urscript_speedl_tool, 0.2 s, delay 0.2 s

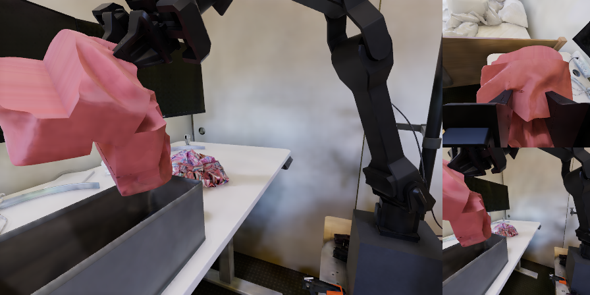R -134 -36 262, -60 63 -49, -75 -21 63, 24. Camera 288, -1 23 97, 100 3 0

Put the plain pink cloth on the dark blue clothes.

speedl(in_tool([-0.274, 0.009, 0.345, 0.49, -0.69, 0.35]), a=5)
rq_move(255)
